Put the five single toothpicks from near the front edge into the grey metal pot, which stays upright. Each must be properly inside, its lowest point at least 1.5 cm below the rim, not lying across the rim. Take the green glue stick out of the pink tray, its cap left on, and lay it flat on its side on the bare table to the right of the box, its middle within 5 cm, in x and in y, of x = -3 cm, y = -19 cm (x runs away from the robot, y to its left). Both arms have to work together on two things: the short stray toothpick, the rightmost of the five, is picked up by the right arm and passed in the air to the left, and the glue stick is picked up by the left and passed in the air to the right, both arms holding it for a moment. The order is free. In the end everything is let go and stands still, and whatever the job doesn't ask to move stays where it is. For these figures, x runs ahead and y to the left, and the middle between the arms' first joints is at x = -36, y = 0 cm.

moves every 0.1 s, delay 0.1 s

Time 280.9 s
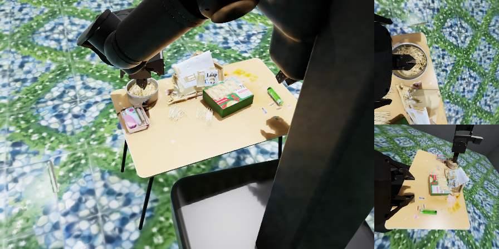C545 R574672468443581509575547547041e679581451 L461698494496595531599500510001e467603410

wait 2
L500499501500500500514
L500499501500500500513
L501491500500500500510
L501484498
L504478488499496499530
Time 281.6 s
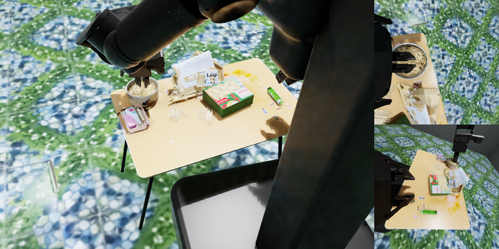C545 R574672468443581509575547547041e679581451 L461694494496595531599500510012e466603407

L509477476497493499530
L517481463495490498520
L522485454494488497505
L521490455494488497500
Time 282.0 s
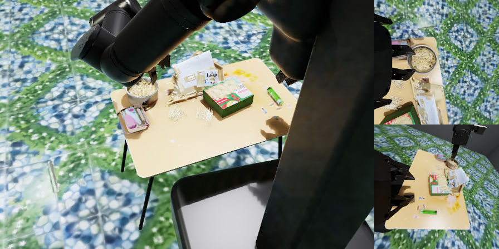C545 R574672468443581509575547547041e679581451 L467686480494597522597501525041e466607398

L518492462495490498500
L513494474497493498500
L508497482498495498500
L504498491e495498490
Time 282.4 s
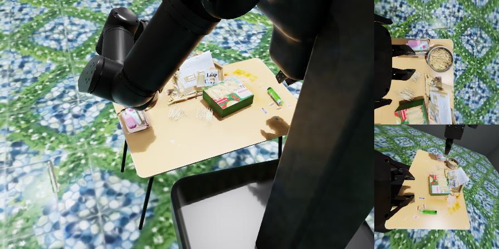C545 R574672468443581509575547547041e679581451 L473683468494598516594500535041e470612388

L502500497e493496495
hold
hold
hold
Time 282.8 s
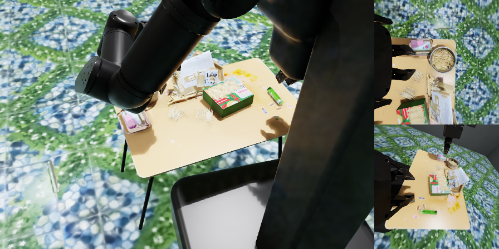C545 R574672468443581509575547547041e679581451 L473683467494599516593500536041e469612387

hold
hold
hold
hold
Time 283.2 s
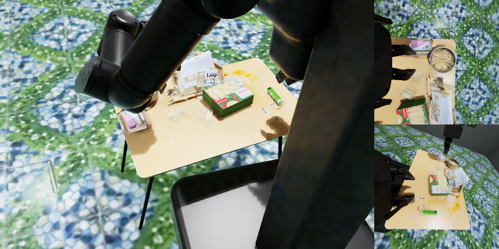C545 R574672468443581509575547547041e679581451 L473683467494599516593500536041e469612387

hold
hold
hold
hold
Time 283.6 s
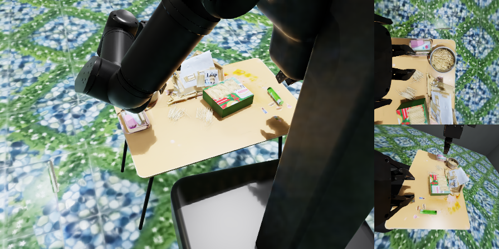C545 R574672468443581509575547547041e679581451 L473683467494599516593500536041e469612387

hold
hold
hold
hold
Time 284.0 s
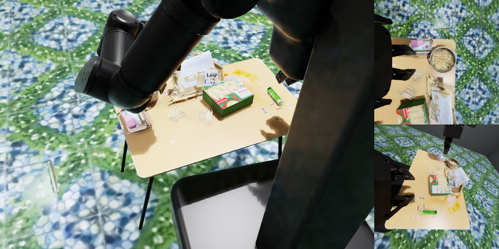C545 R574672468443581509575547547041e679581451 L473683467494599516593500536041e469612387

done
